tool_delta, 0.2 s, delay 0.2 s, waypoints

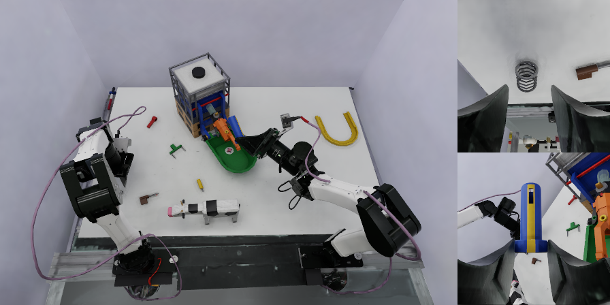R 60 723 488, -76 -12 64, 35 75 56, 38. L -382 916 426, -3 100 -1, 100 3 -8, 53. Camera 981, 2 86 52, 100 -2 0

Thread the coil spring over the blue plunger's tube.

R501499500500499500462 L492494505505497499501
